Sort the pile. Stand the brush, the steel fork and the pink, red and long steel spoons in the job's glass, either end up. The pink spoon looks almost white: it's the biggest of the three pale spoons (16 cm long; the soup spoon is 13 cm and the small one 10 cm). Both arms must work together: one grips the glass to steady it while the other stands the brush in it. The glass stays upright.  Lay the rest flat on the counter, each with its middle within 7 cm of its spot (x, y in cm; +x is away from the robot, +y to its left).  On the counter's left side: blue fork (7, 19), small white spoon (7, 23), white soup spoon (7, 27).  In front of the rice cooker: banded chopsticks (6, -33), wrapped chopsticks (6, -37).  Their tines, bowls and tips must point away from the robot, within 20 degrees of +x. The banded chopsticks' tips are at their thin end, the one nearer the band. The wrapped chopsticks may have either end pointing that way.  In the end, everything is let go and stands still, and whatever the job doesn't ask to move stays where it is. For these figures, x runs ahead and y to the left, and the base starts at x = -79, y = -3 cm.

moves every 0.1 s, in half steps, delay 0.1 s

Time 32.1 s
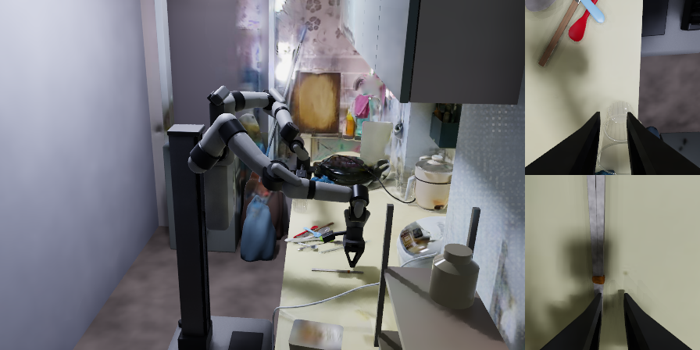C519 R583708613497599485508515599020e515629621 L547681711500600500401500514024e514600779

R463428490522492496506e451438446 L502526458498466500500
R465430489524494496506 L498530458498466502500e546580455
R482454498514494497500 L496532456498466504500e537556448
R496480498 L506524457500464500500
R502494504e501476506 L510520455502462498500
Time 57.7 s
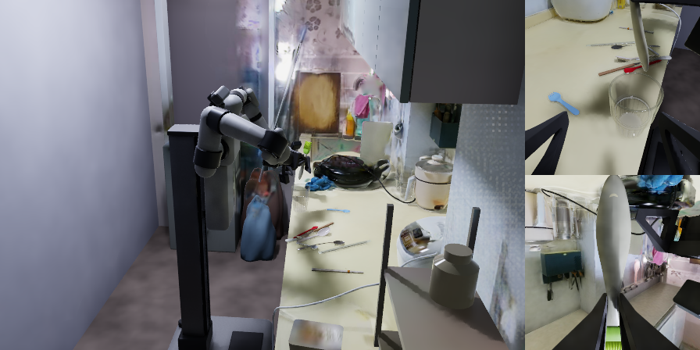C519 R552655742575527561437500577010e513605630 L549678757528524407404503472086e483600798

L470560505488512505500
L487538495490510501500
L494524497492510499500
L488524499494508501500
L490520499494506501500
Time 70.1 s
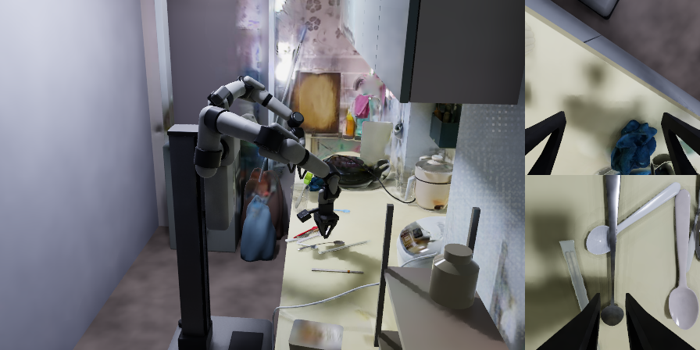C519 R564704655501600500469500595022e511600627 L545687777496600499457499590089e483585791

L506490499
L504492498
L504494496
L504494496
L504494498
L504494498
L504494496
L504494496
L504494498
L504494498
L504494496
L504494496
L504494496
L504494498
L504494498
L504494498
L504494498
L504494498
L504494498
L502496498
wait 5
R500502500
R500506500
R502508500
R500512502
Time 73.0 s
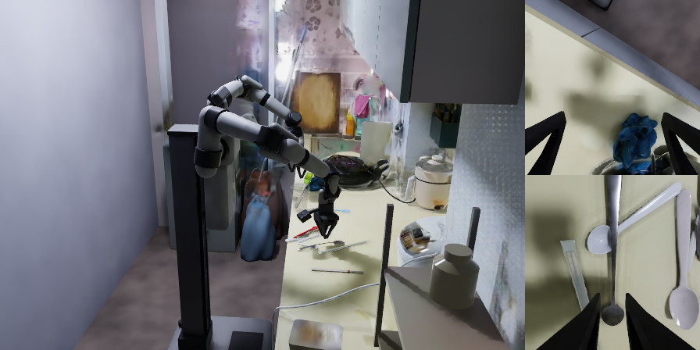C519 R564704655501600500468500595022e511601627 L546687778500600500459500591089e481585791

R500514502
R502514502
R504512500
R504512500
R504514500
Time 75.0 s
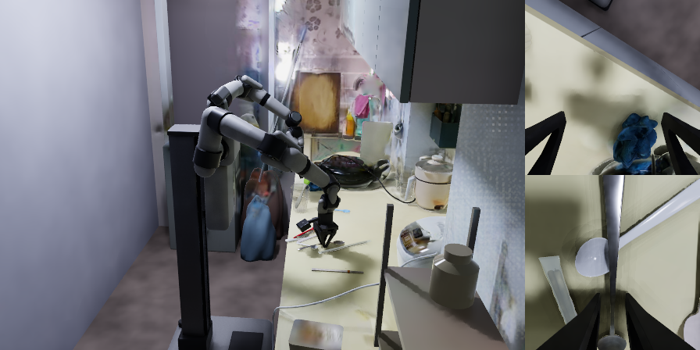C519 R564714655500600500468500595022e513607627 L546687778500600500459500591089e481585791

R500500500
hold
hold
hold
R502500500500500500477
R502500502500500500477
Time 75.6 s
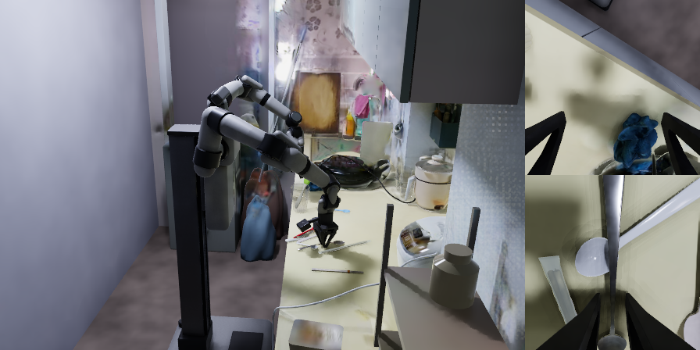C519 R564714655501600500468500595011e513607627 L546687778500600500459500591089e481585791

R500500500500500500489
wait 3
R500490498
R500480498
R498442500
R500408498
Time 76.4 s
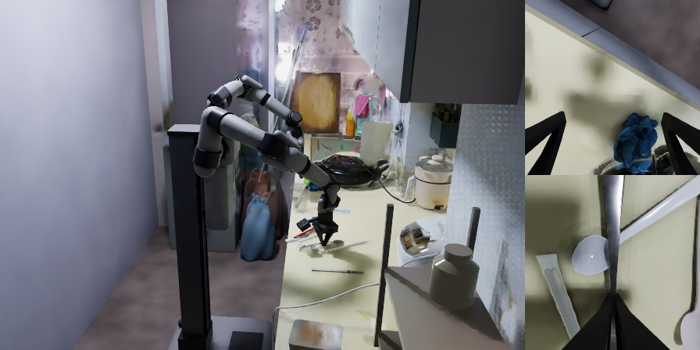C519 R563711656499600502468498595003e512604627 L546687778500600500459500591089e481585791

R505388491
R507390489
R505432493
R506472497
R496498498
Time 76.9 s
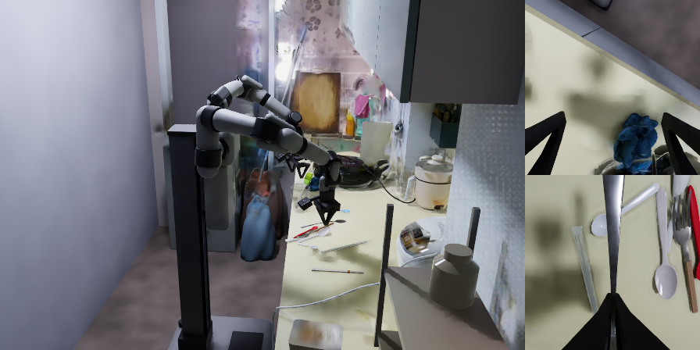C519 R565692656502600501468499595003e507593627 L546687778500600500459500591089e481585791

R494500499
R496498498
R496498498
R496498496
R496498496
R496498496
R496498496
R498498498
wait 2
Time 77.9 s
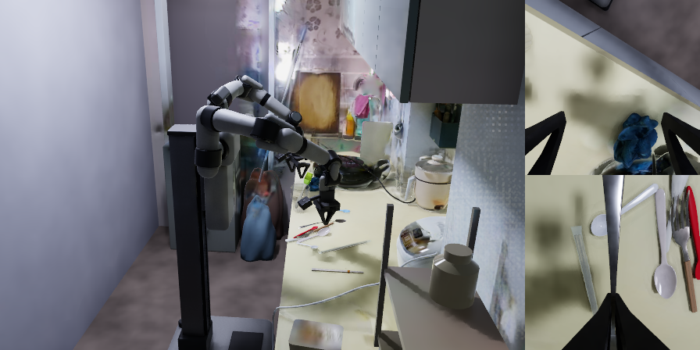C519 R565691656501600501468499595003e506592626 L546687778500600500459500591089e481585791

hold
R498490516505496485497
R495482535509492471497
R495470551511490469497
R501460550509494469497
R501464548507494473497
R495468551508494477497
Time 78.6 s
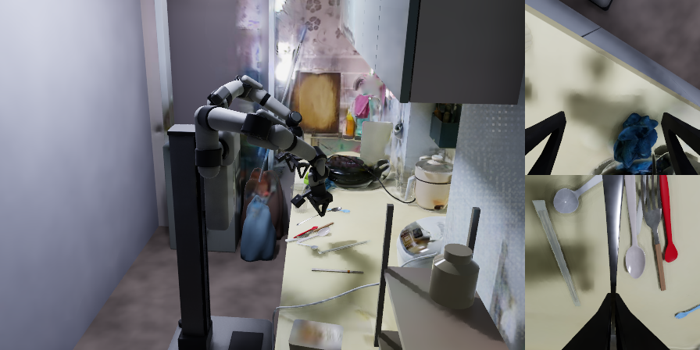C519 R562686670522597512461498592003e499588622 L546687778500600500459500591089e481585791

R499466554508496475497
R496464561510494475497
R496462563510492477497
R496464559508494477497
R496462563510494475497
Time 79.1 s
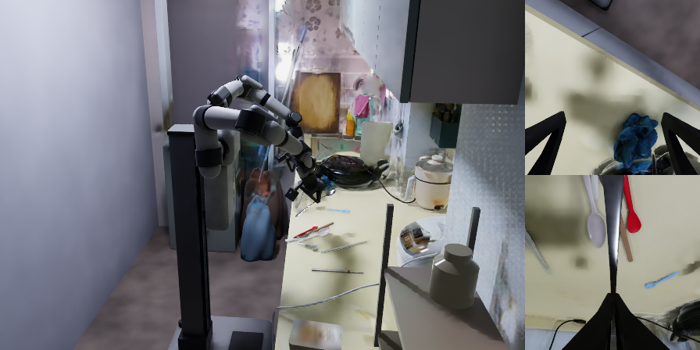C519 R560679684538590521456498590003e495585621 L546687778500600500459500591089e481585791

R498476536506496483497
R497476534507496485497
R501470548508496479497
R493462569512492477497
R494476543507496485497
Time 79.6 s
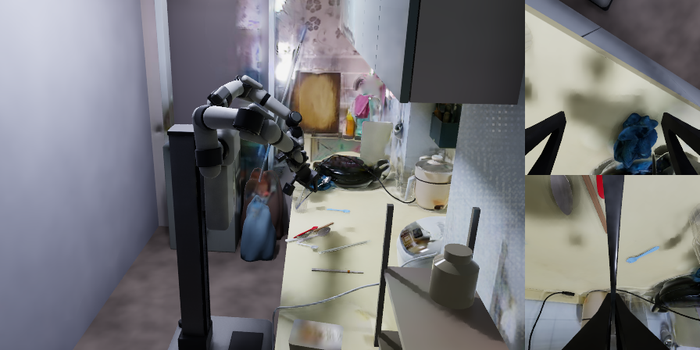C519 R559672698553579530452498588003e494584621 L546687778500600500459500591089e481585791

R496476543507496485497
R495470555510494479497
R487464574512490477497
R490480545507494487497
R494478543509494487497
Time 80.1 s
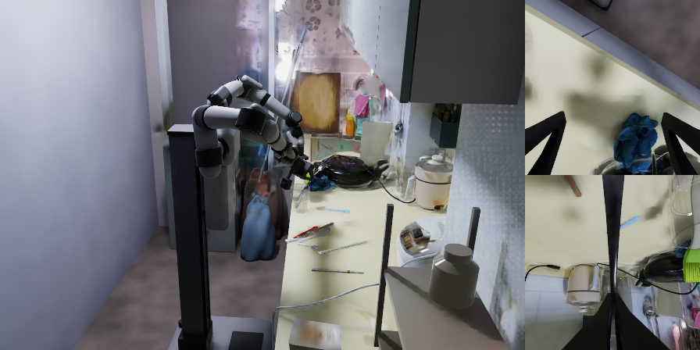C519 R557666709561570538448499586003e496584622 L546687778500600500459500591089e481585791

R494468557512494481497
R485466574514492479497
R487484548507494489497
R490482545509494487497
R492472557512494481497
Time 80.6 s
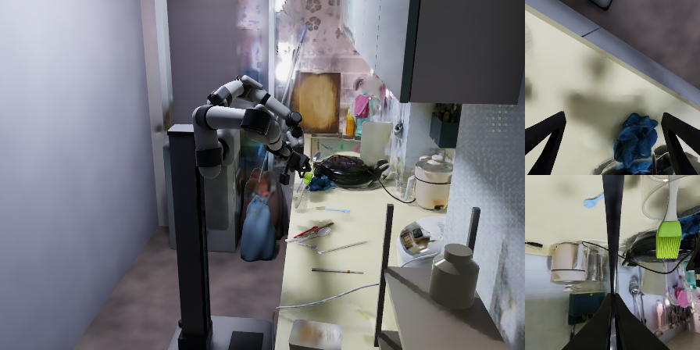C519 R556660721568557545445500584003e501585626 L546687778500600500459500591089e481585791

R483468572514490481497
R481468574516490480497
R485468570518490478497
R486476560514492483497
R492500543516492480497
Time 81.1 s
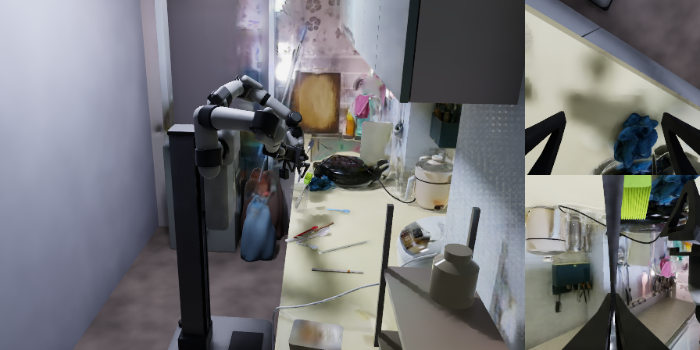C519 R553651738574536557439499579003e508591632 L546687778500600500459500591089e481585791

R494518537520492476497
R494556521511494489497
R493564515504496498497
R497556506
R494550505
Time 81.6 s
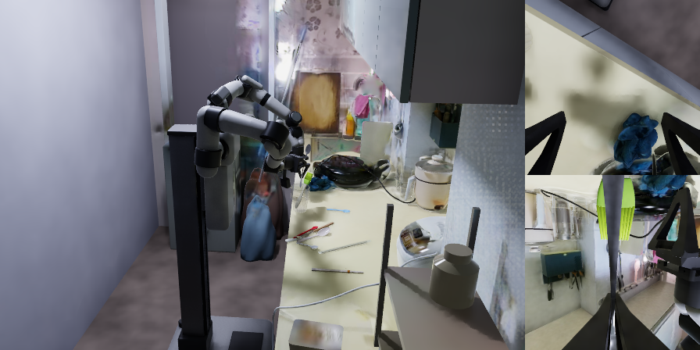C519 R553661742575524561437500577003e515601638 L546687778500600500459500591089e481585791

R497542506
R496540504
R496530504
R496522504
R498512502
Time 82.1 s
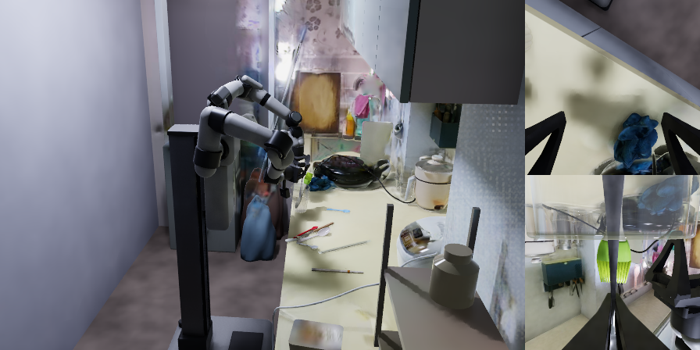C519 R552673742575524561437500577003e518609640 L546687778500600500459500591089e481585791

R498510502
R498508504
R498510502
R498508502
R498508502
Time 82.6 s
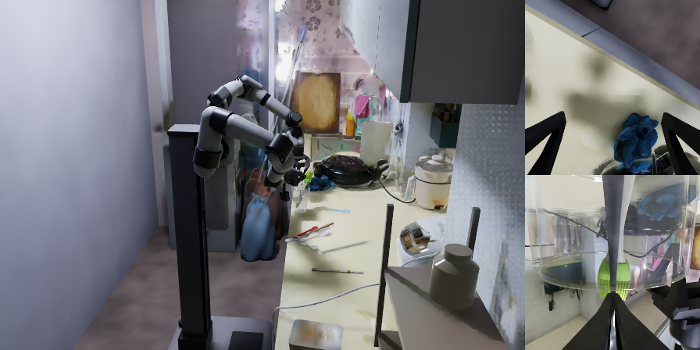C519 R552675742575524561437500577003e519612641 L546687778500600500459500591089e481585791

R496504502
R496504502
R498504504e502514496
R498502502e500512496
hold
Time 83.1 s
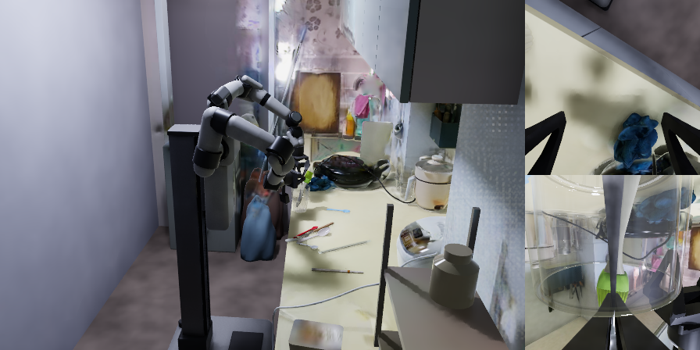C519 R551679743574525562436499577003e519614641 L546687778500600500459500591089e481585791

R502496500
R502496500
R502494502
R502494502
R502494502
R502494502
R502494500
R502494500
R502496500
R502496500
R502496500
R502496500
R502496500
R500496500
R500496500
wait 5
R500498502502500500514
R500496502502500500514
R500498500500500500512
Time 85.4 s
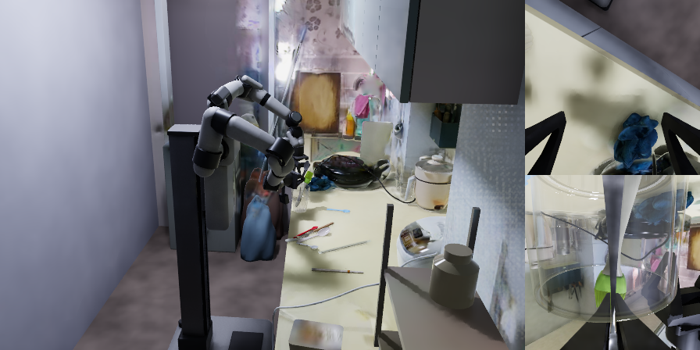C519 R552678743575524562436500577014e519614640 L546687778500600500459500591089e481585791

hold
R478486482
R458474464
R449466453500500502500
R470480463
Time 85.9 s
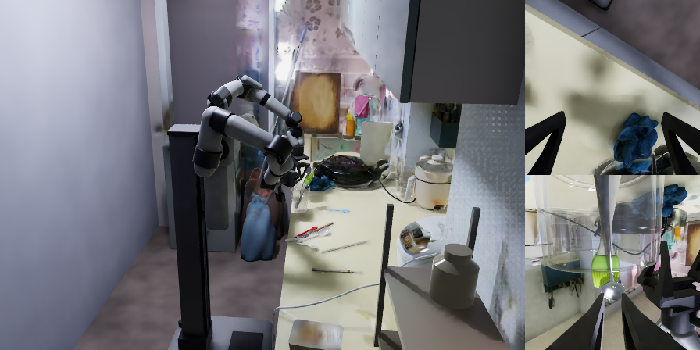C519 R545674738574524563436498577015e517610636 L546687778500600500459500591089e481585791

R495492452493504509500
R510502435486506517500
R511504431484506518500
R522510434482506518500e457462452
R526518435482504524500e459468456
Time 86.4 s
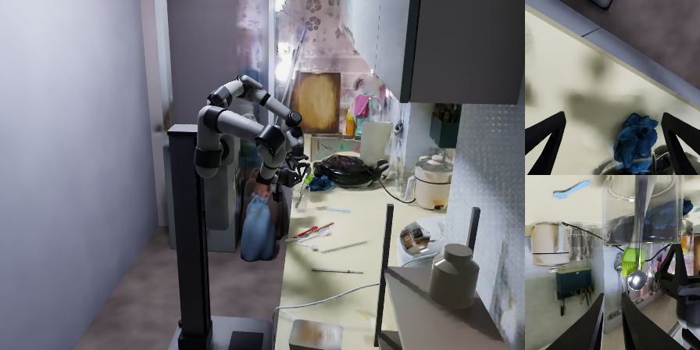C519 R546674726573537557439499579015e510601629 L546687778500600500459500591089e481585791

R533512443486506521500
R531512443484506520500
R533512443484506522500
R533508445486506519500
R534510440486506519505
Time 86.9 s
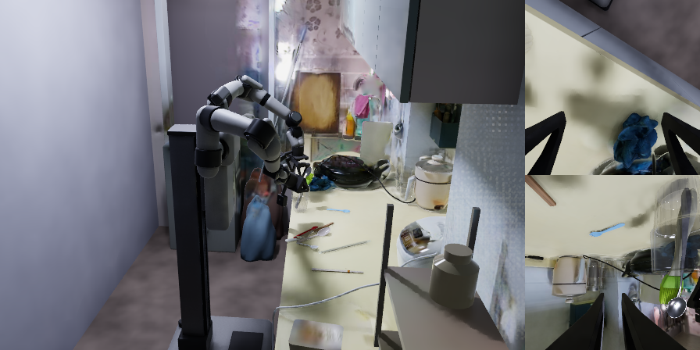C519 R554679709566560546443499582015e502593622 L546687778500600500459500591089e481585791

R530514441484506524505
R533510443486506519500
R531510447488504519500
R531514443486506523500
R531510447486506521500
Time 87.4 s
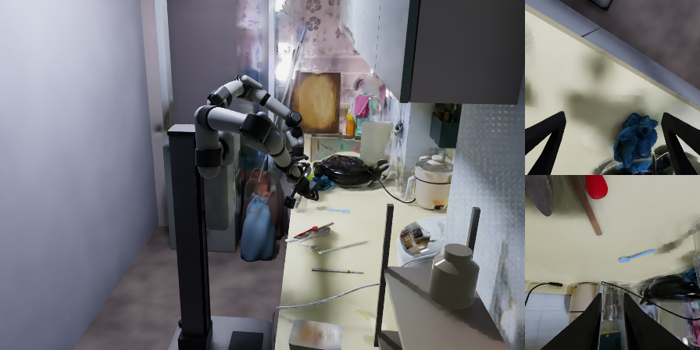C519 R562684694554577533448500585019e500589622 L546687778500600500459500591089e481585791

R527510451488504521500
R527514449488504525500
R527512451488504523500
R528512455490504523500
R524516453488504525500
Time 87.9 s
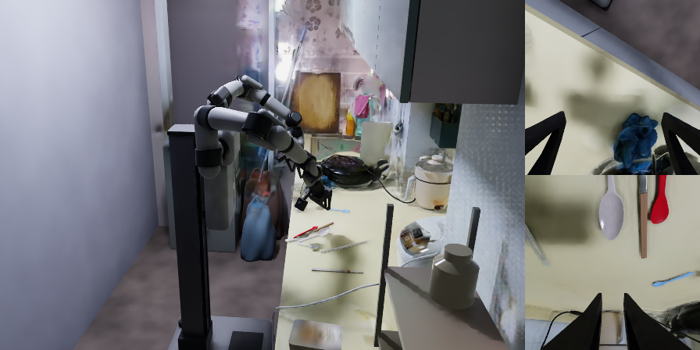C519 R571687679540589521452501588019e502589625 L546687778500600500459500591089e481585791

R526514455490504523500
R522518458490504525505
R524520455491504527505
R522518460492504525500
R522518460490504525500
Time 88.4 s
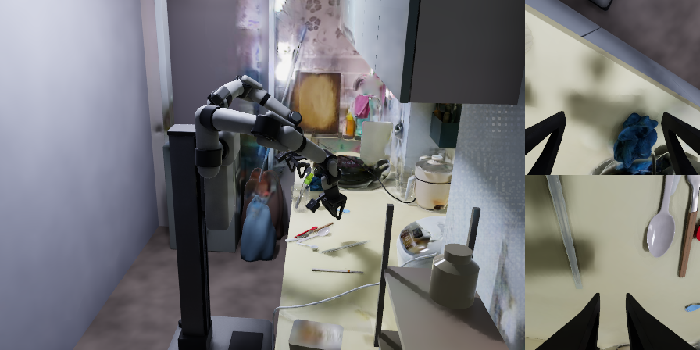C519 R578690666523597510456501590023e509593630 L546687778500600500459500591089e481585791

R522520460490504525500
R523520464492504523500
R509516485497502514500
R502524500499500510500
R500528502501498510500
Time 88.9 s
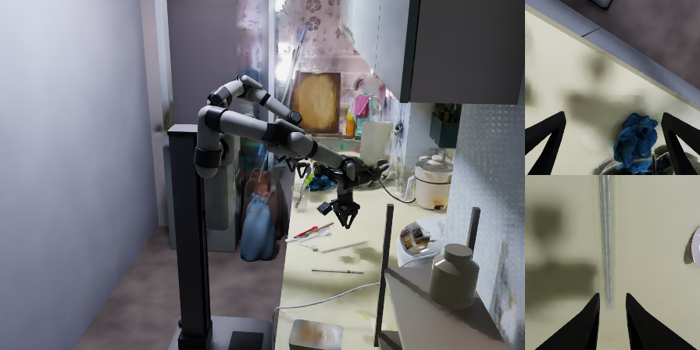C519 R584695655507600502460502592023e517601638 L546687778500600500459500591089e481585791

R502530498499500508500e516538502
R498526500501500508500e512534497
R498524496
R495520494499502506500
R496516498
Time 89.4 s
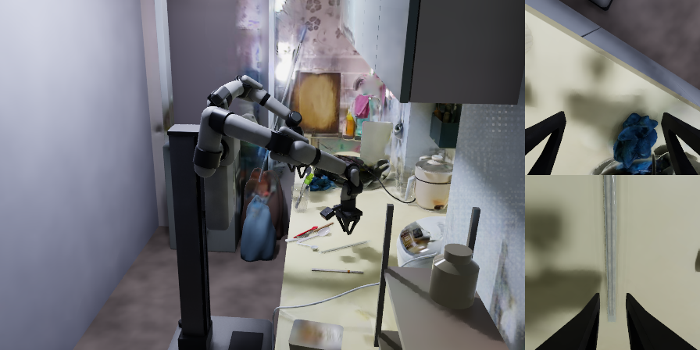C519 R585700653504600500460501592023e520607639 L546687778500600500459500591089e481585791

R499512506
R499510506502498504500
R500510504e506520495
R499510506500500504500e505522493
R492510505
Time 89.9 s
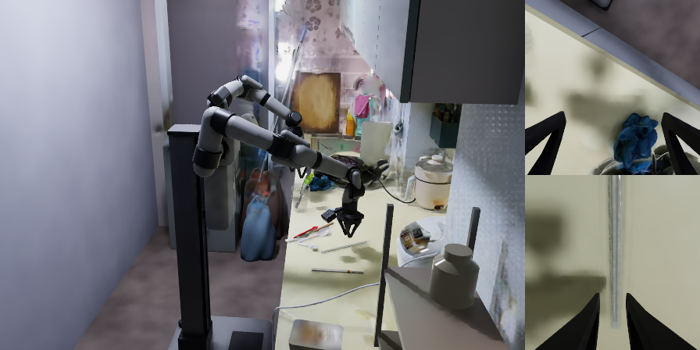C519 R586702654502600501460500592023e521611640 L546687778500600500459500591089e481585791

R492508499
hold
hold
hold
R496504500
R496508500
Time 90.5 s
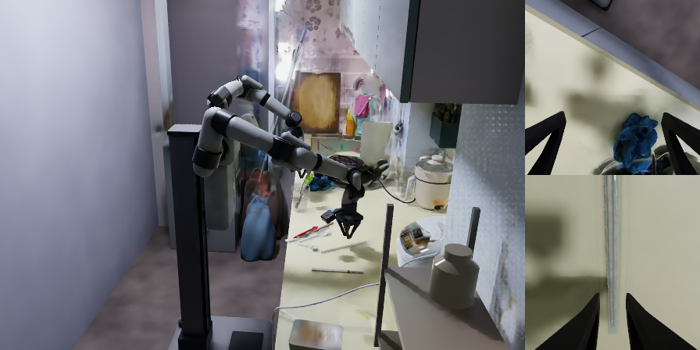C519 R585703653501600500460500592023e521612640 L546687778500600500459500591089e481585791

R494510499
R496512498
R496512496
R496512498e498514482
R496510498e496516480
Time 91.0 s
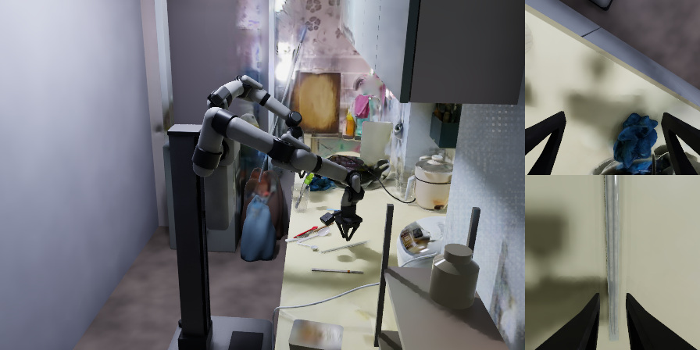C519 R585706652501600500460500592023e521614639 L546687778500600500459500591089e481585791

R492512497
R491514495
R494512499
R498506500
R500508500
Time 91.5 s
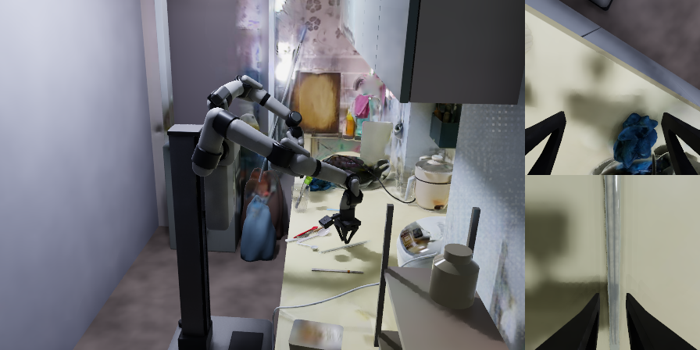C519 R583708652500600500460500592023e520616636 L546687778500600500459500591089e481585791

R500510502
R500512504e499516492
R500512502e499518490
R494514501
R494514497
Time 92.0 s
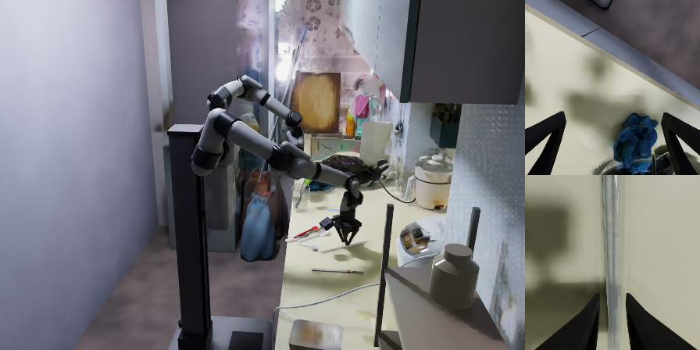C519 R584711652501600500460500592023e521619635 L546687778500600500459500591089e481585791

R498512500
R500512502
R500508502
R503506508
R505504508
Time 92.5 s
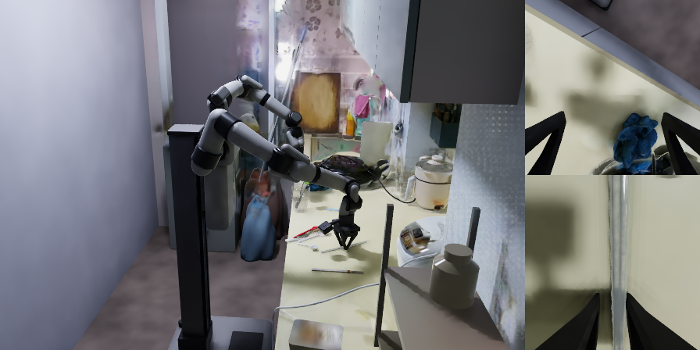C519 R583714650500600498460501592023e520621635 L546687778500600500459500591089e481585791

R503504508
R501506510e499512494
R501508510e499516494
R495510507
R500500500500500500500
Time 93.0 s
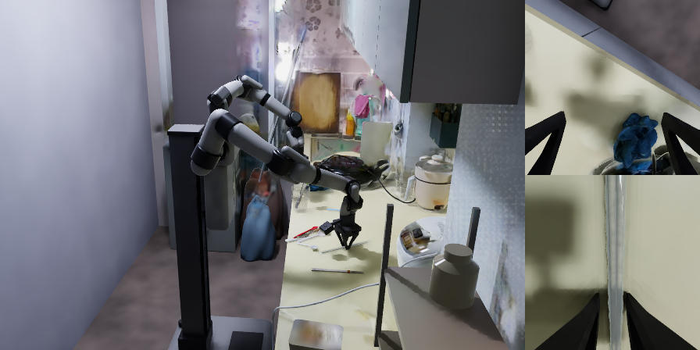C519 R584714651501600500460501592024e521622635 L546687778500600500459500591089e481585791

hold
hold
hold
R500500500500500500476
R500502500500500500476
R498500504502500502488
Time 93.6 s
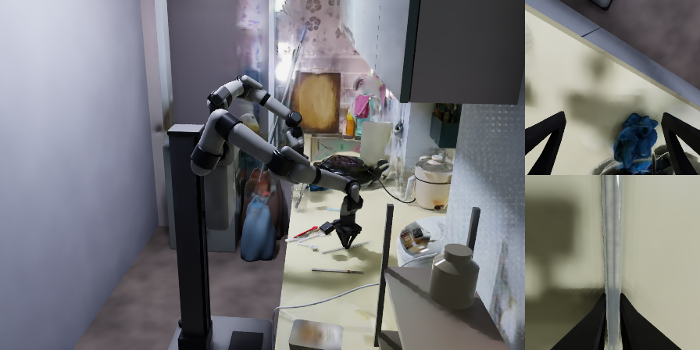C519 R584714651502600499460502592011e521622635 L546687778500600500459500591089e481585791

R496500504502500502491
R496502502500500500491
R496500504502500500491
R497490506
R499480506
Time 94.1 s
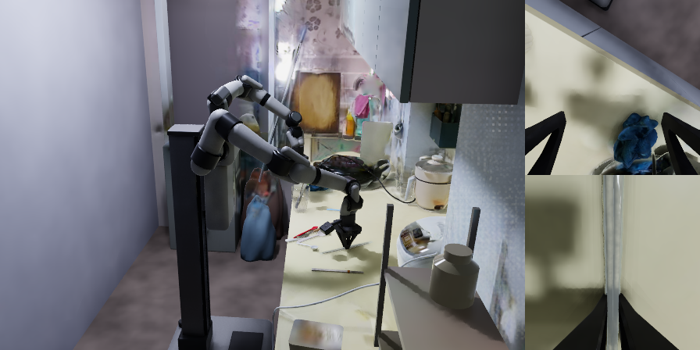C519 R584714651502600499460501592010e520621634 L546687778500600500459500591089e481585791

R500442502
R502408500
R508384497
R506388495
R502432496
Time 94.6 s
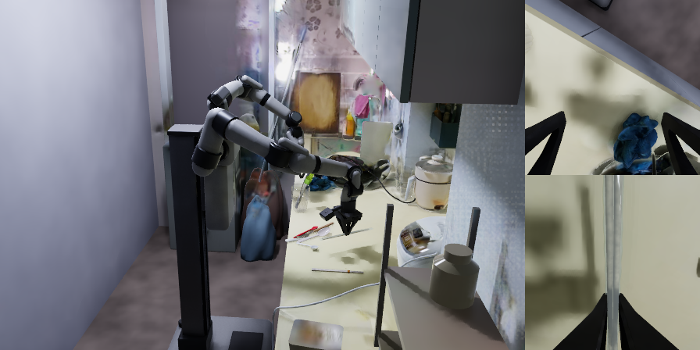C519 R584695652501600501460500592010e519613632 L546687778500600500459500591089e481585791

R504472496
R498496500
R496500502
R496498502
R496498502
R496498502
R496498502
R496498502
R498498502
R498496502
R496498502
R496498502
R496498502
R496498502
R496498502
R498496502
R498498502
R496498502
R496498504
R498498502
R498498502
R496498502
R496498504
R498498502
R490502477500506502491 L471498491500506500500
R479506452500514502491 L442498482500512500500
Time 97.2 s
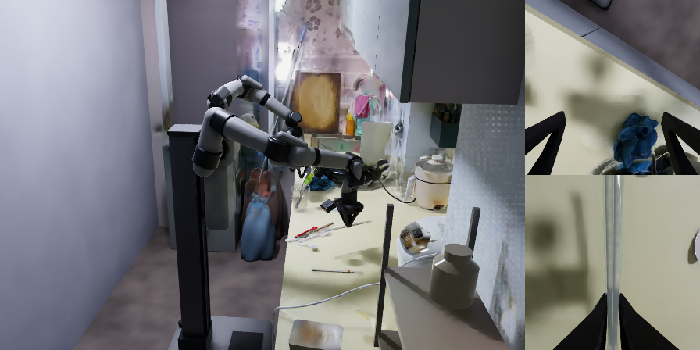C519 R585691651502600500461501592010e517609630 L545686777500600500461500592089e479585791

R475510430500518502491 L426500479498512502500
R485506449500512500491 L457498490500506500500
R486506459500512500491 L473498470500512498492
R482508456502514500491e485486485 L471502449500518500492
R478510440502516500491e480486480 L463504433500520502500
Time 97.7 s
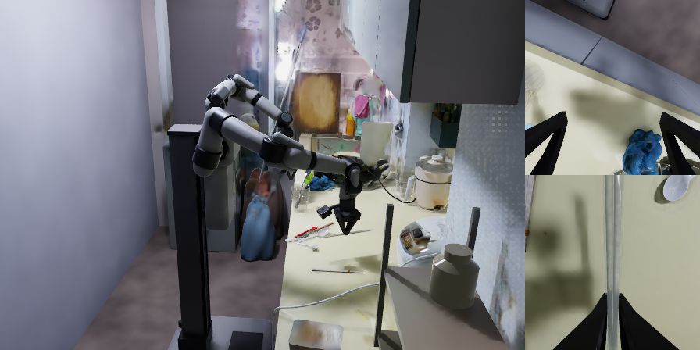C519 R579695637501600499473501596010e513608624 L532687768500600498472501596081e471584793

R487500451500514500491 L478502464502512500500
R492494457502514498491 L490502459502514500494e507506505
R488500455502514500491 L495504444502518500493e522506504
R484504439502516500491 L487508425500520502500
R487502453502512500491 L490508455502514502500
